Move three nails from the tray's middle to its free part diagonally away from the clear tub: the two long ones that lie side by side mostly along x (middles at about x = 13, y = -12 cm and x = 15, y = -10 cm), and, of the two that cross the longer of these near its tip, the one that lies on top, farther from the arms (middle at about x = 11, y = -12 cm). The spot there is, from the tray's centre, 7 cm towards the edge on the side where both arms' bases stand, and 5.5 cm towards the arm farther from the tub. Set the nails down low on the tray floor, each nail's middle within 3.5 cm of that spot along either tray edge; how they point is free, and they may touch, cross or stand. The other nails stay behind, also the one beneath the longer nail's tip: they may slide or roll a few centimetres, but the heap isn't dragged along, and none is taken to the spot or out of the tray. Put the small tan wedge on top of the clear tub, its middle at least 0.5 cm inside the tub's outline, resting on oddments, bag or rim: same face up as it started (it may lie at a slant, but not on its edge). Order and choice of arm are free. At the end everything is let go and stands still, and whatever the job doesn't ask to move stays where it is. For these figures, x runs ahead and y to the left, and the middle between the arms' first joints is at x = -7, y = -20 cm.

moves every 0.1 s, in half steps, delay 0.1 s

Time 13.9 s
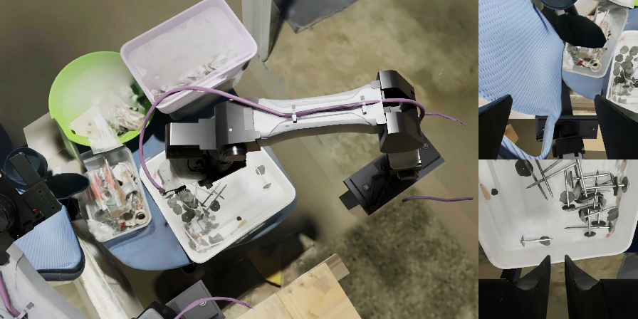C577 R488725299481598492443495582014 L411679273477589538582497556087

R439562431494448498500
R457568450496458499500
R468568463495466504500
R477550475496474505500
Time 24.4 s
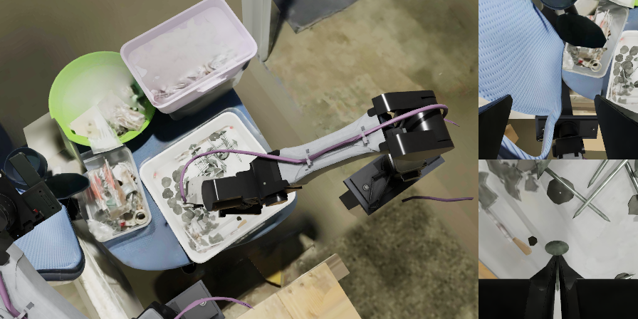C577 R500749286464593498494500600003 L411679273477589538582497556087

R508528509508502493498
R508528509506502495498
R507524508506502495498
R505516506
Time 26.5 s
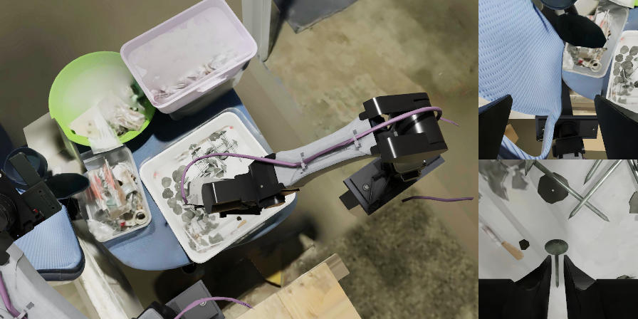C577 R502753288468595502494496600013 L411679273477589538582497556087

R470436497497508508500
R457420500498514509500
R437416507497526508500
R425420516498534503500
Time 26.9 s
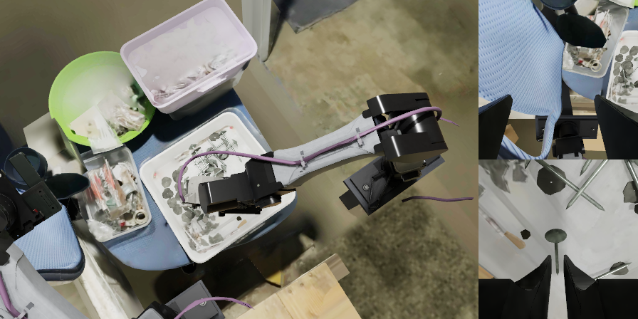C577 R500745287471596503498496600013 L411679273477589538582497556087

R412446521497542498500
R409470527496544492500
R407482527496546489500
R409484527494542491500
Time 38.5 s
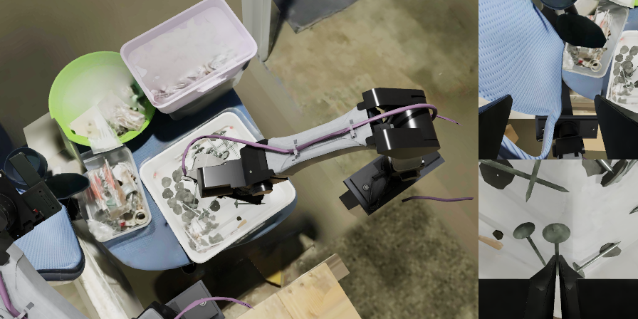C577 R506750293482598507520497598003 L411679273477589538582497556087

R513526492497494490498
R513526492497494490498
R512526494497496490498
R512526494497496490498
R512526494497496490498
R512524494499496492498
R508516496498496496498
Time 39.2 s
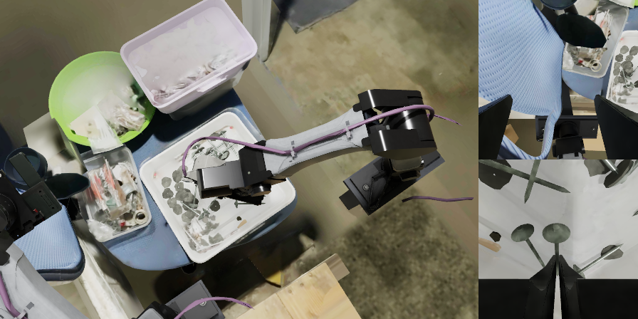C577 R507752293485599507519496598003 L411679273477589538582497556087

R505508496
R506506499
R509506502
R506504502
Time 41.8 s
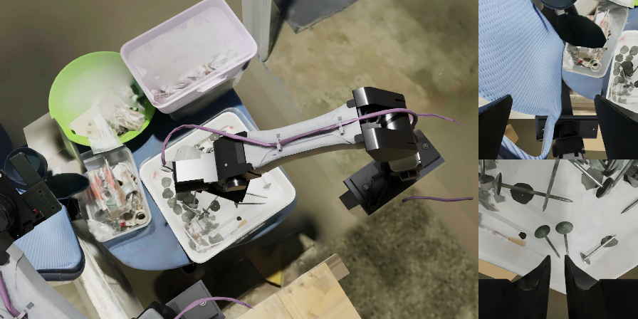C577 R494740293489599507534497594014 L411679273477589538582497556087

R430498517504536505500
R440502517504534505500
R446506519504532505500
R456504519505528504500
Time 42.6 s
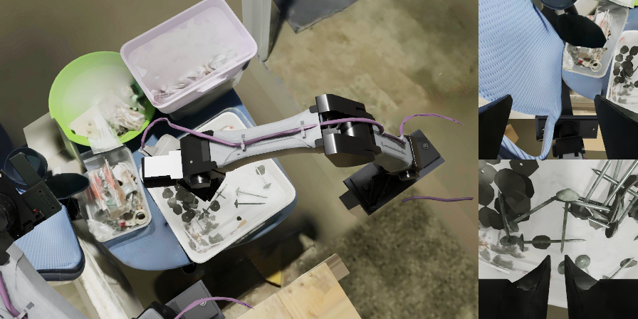C577 R484744293490599509552498585014 L411679273477589538582497556087

R491518516504512501500
R494520515504512501500
R498520516504510501500
R500516517504510498500
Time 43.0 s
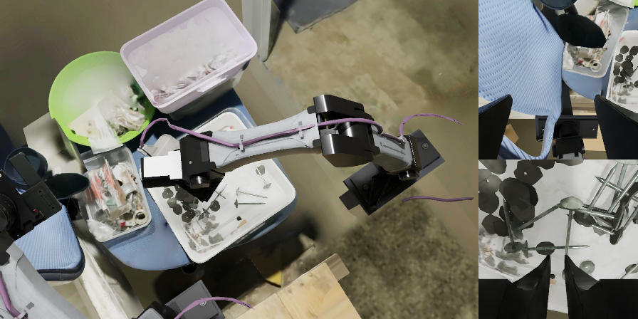C577 R482746293488599509554499584014 L411679273477589538582497556087

R500510517504508498500
R498506516504508498500
R498506516504508498500
R498506516504508498500
R498504516506508499500
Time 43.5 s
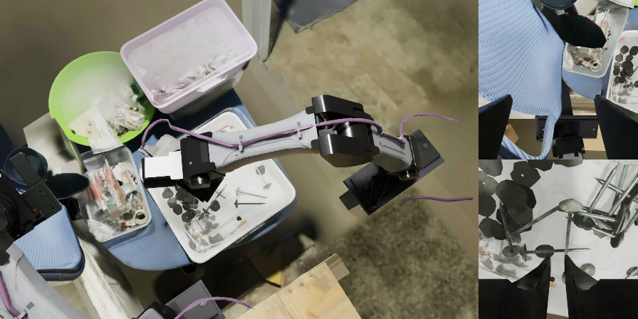C577 R483747294489599509554498584014 L411679273477589538582497556087

R498502513504506501500
R498500509
R499498504
hold
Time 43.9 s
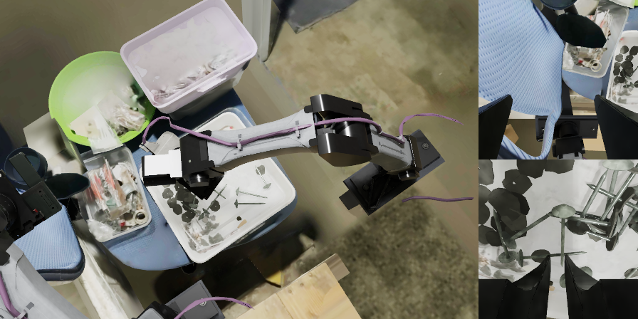C577 R482747295489599511557497582014 L411679273477589538582497556087

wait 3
R502512504498500499500
R506522509
R507530510500498497500
R511524506
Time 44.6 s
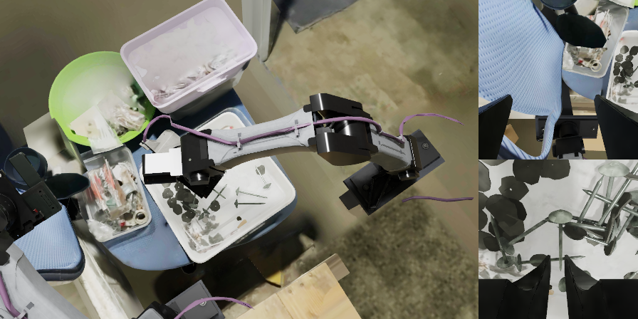C577 R483749297490599512558496582014 L411679273477589538582497556087

R507522500
R506524499
R506524499
R506524499
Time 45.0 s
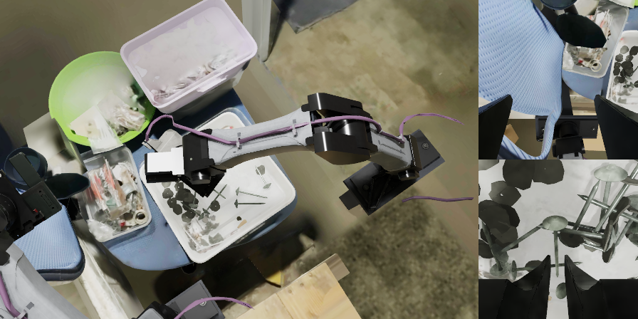C577 R483751297489599512558497581014 L411679273477589538582497556087

R507526498
R504518498
R500512497498496499500
R498508499
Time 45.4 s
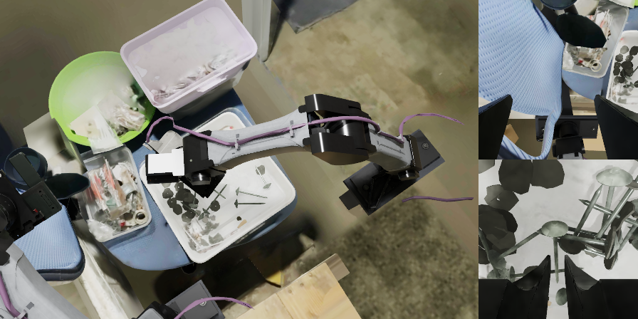C577 R483753297490599512558496581014 L411679273477589538582497556087

R498506499
R500506497
R498506496
R498506496
R500506497
R500502497
hold
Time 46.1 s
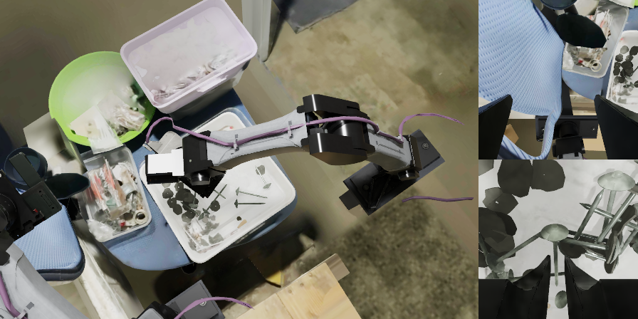C577 R483754297490599512557496582014 L411679273477589538582497556087

hold
hold
R500500497500500500486
R500500497500500500486
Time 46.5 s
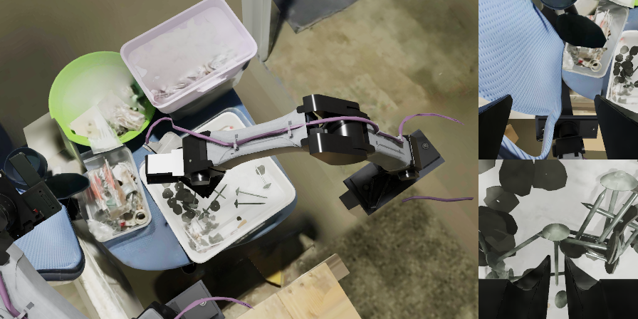C577 R483754297490599511556497583004 L411679273477589538582497556087

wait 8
R493492500500502503498
R486484499501502506498
R484476498
R484470495
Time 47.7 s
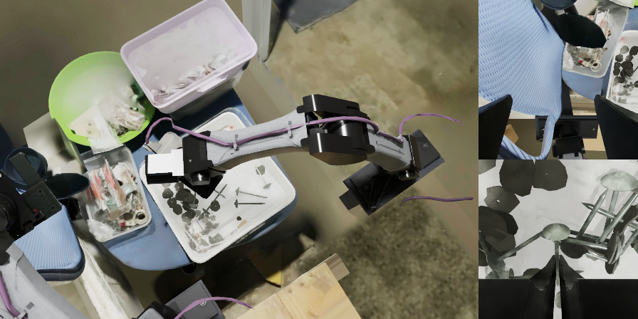C577 R482753297489599511556497583003 L411679273477589538582497556087

R481470488
R480474480
R480470477
R484464475
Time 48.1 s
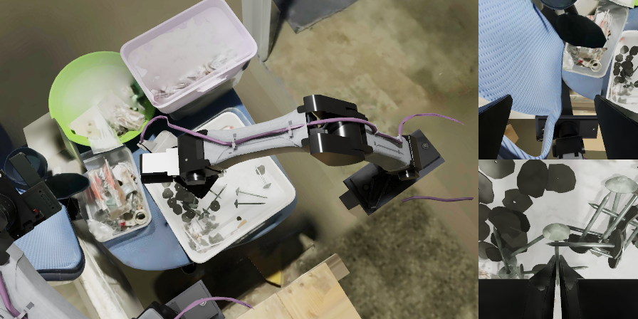C577 R480750295489599511557498582003 L411679273477589538582497556087

R488452483
R490444490
R492456494
R492470494
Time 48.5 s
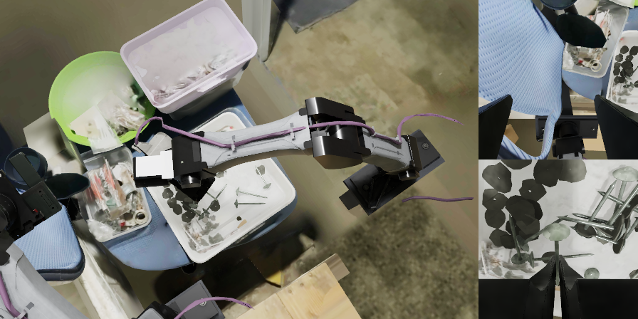C577 R479745294489599511557497582003 L411679273477589538582497556087

R495480494
R496480495
R496480495
R496480495
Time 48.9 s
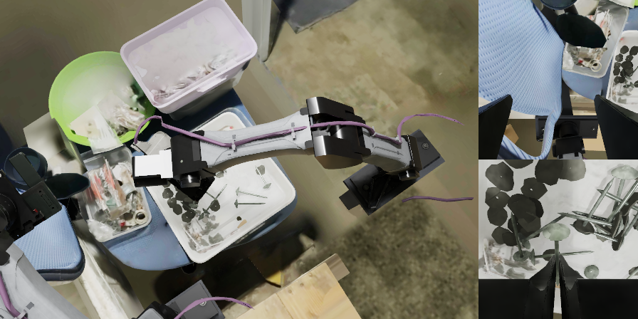C577 R479744294489599511557497582003 L411679273477589538582497556087

R494482495
R495486496
R497488500
R499492502
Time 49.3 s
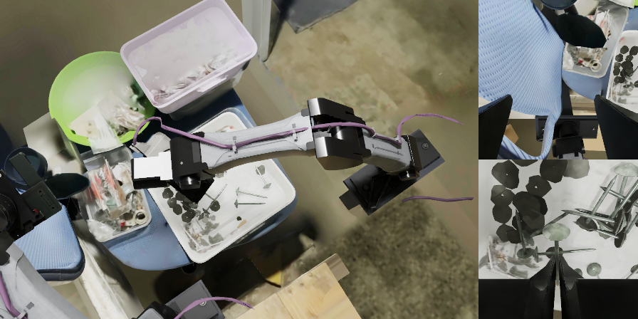C577 R478743293488599511557497582003 L411679273477589538582497556087

R499492502
R499492502
R500492500
R500492500
R500492500
R500492500
R500492500
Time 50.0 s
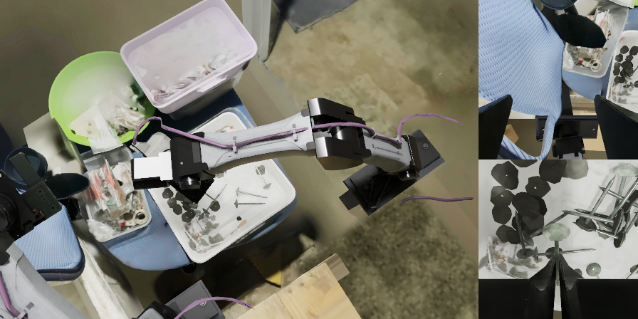C577 R478743293488599512557497582003 L411679273477589538582497556087

R500496500
hold
hold
hold
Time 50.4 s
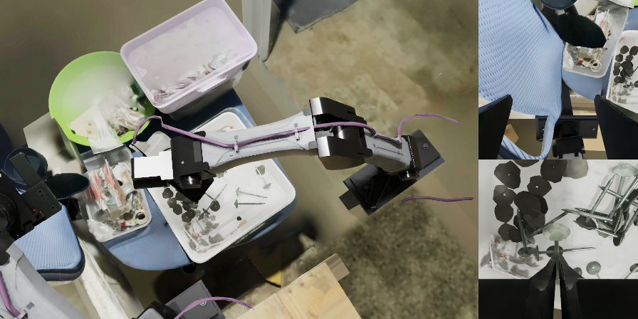C577 R478742293487599512557498582003 L411679273477589538582497556087

R525492504500492497498
R550484507500486497498
R577484511501480496498
R584494511501476498498
R592506512501474496498
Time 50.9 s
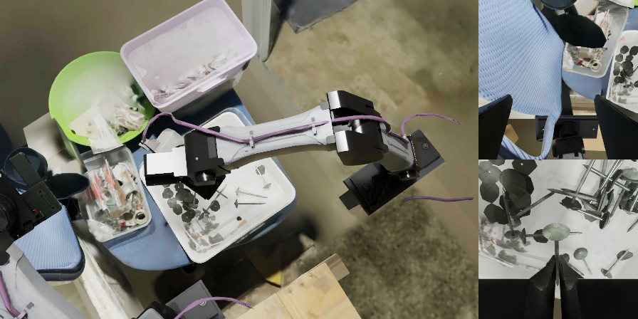C577 R487737295486598511553498585003 L411679273477589538582497556087

R567516508500478493498
R565530507500476493498
R568546506499474494498
R585552507499472492498
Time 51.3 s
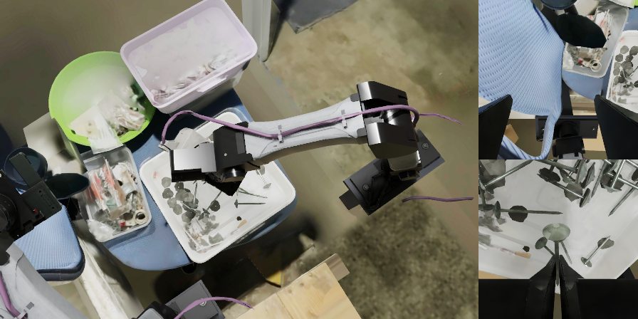C577 R498739297484598511544497590003 L411679273477589538582497556087

R569556505497478490498
R550558500497484490498
R537556498497490490498
R530554497497494490498
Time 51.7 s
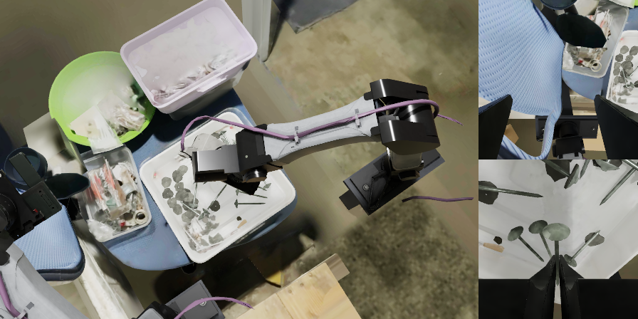C577 R505745298485598511538496593003 L411679273477589538582497556087

R522550497496494492498
R518542496498494493498
R522542497497494490498
R522542497497496490498
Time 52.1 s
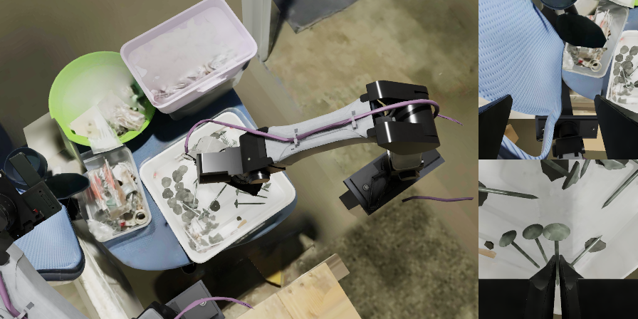C577 R506748298484598510537496593003 L411679273477589538582497556087

R522544497497496490498
R522544497498496489498
R515536496497496490498
R508530493496496492498
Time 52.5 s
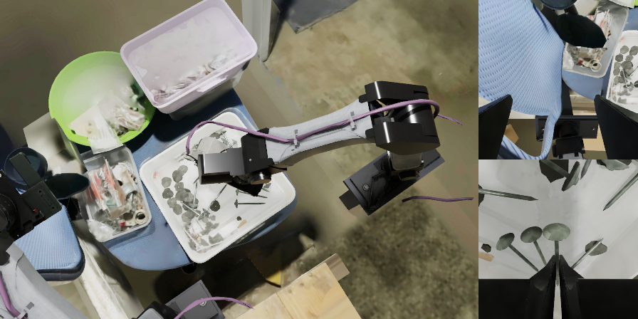C577 R506749298483598510537497593003 L411679273477589538582497556087

R509530494496496492498
R509530494496496492498
R509530494498496493498
R509530494499496492498
R511530496497496490498
R514528495497496490498
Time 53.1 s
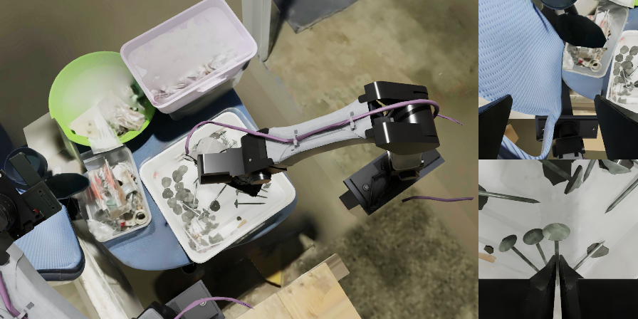C577 R506751298484598510537497593003 L411679273477589538582497556087

R510520497498498493498
R508512499
R507508500
R506506502
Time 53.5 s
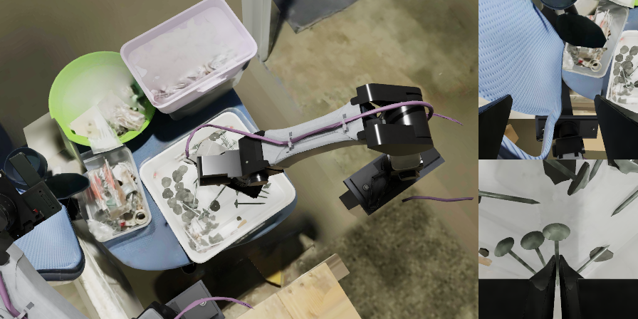C577 R507753297486599508535497593003 L411679273477589538582497556087

hold
hold
hold
hold
R500500500500500500514
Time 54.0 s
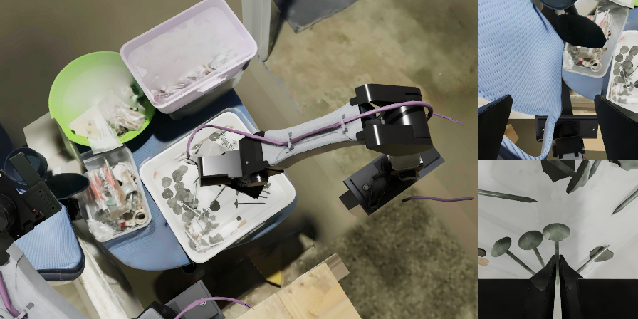C577 R507753297486599508535497593003 L411679273477589538582497556087

R500500500500500500512
R499500502500500500508
hold
hold
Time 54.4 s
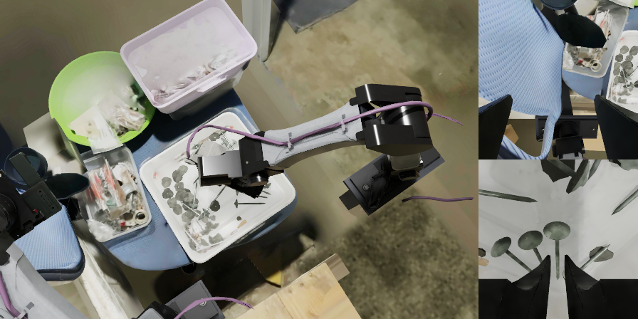C577 R507753297487599508535497594014 L411679273477589538582497556087

hold
R493490500500500503500 L523514502497498498460
R487482498 L546528505494498495460
R484468498499500504500 L579548505490496493475
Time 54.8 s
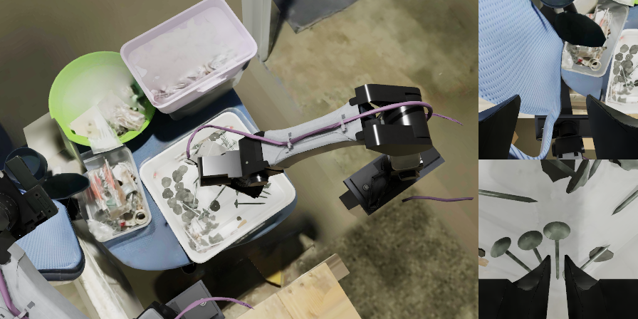C577 R507753297487599508535497594014 L415681273479591537583497555048

R482456497 L599558505489490494500
R480434500500500507500 L610564503488486493500
R482416501500500507500 L609566502486482492500
R491390518502504511500 L606568502486478492500
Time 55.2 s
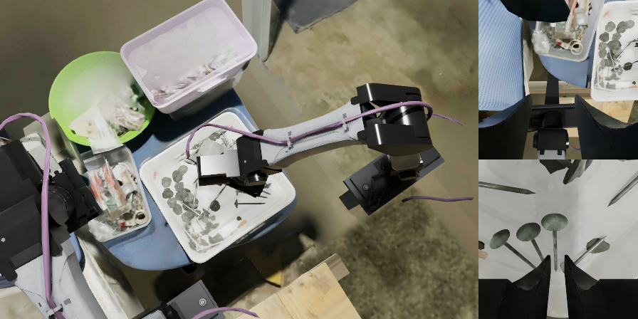C577 R509749298492599509535495594014 L434692275485594530585496553045

R499366534501506516500 L606570505486476492500
R510364560503512522500 L608570506488476493500
R520374580507516528500 L608570506488476493500
R536390592509518524500 L608570506488474493500
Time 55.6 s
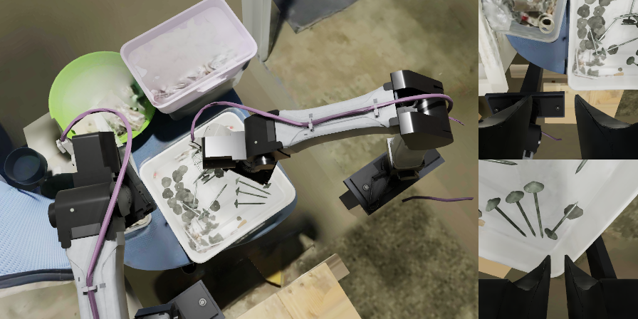C577 R512733305488599509540496591014 L454704276490597520584497555045

R552402597513518520500 L608572509488474493500
R564414598515518514500 L609578512486474492500
R566420598514518511500 L610580510483476492500
R565422597514518511500 L611580509483478492500
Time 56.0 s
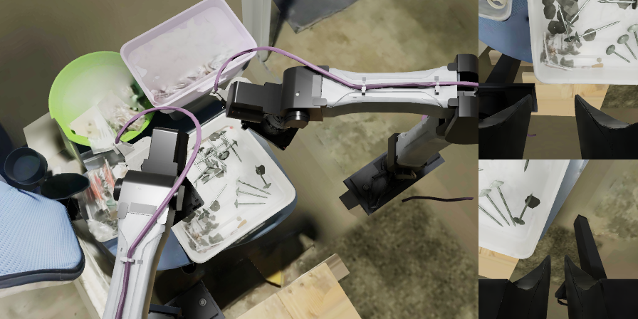C577 R521719320482597515552496586014 L474716278493599513581498559045

R564422594513516512500 L615580507483478490500
R551428579513512512500 L606588500481480488500
R539432565512508514500 L595598494481480488500
R522440547510504513500 L564594488484484491500
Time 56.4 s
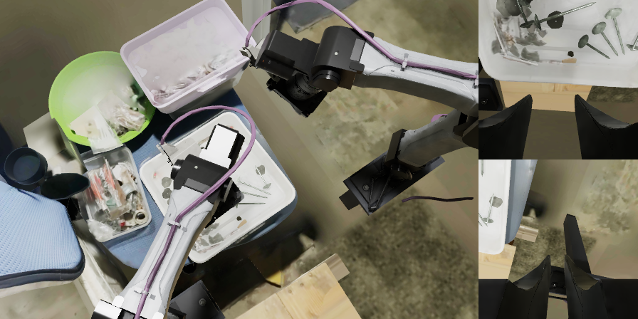C577 R531711333482596521560494580014 L492730281498600506577497563045

R518446536509504512500 L540586483486488495500
R512452524509502512500 L519564482490490497500
R511456518507502510500 L510552483491494498500
R508456516507502510500 L504540485493496500500
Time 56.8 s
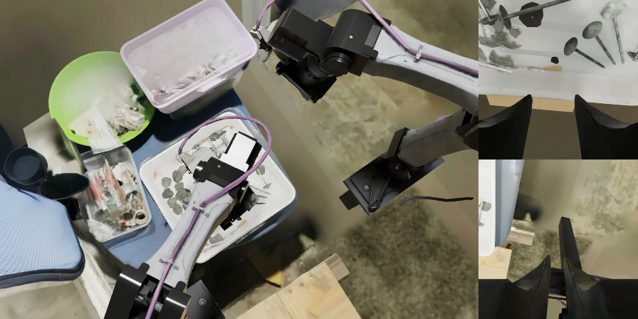C577 R534709338481596523562493578014 L497742280501600502575498567045

R506458515507502510500 L502532487493498500500
R504462511506500512500 L502528487493498500500
R502464507504500511500 L503526490
R502466504504500511500 L501520488
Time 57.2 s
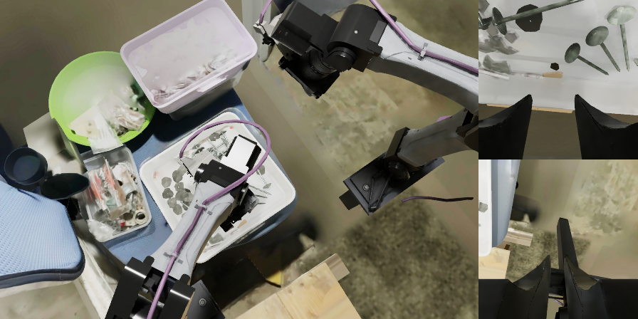C577 R535707339481595524562493578014 L497745279502600501574498567045

R500466503506500509500 L500516490
R500466503506502509500 L500512490
R499466502506502509500 L500512490
R499472502504502508500 L500512490
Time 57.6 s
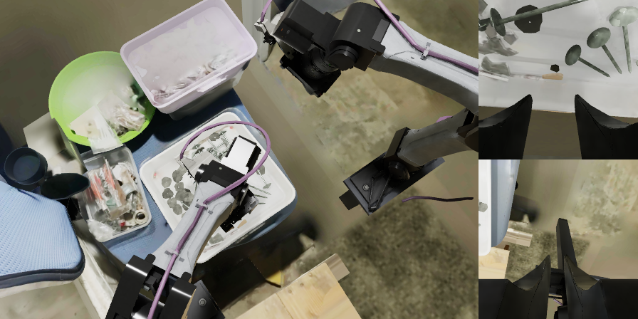C577 R535705340479595525562493578014 L497746279502600501574498567045

R500484500502502507500 L500512490
R500496500 L500508493
L501504496
hold
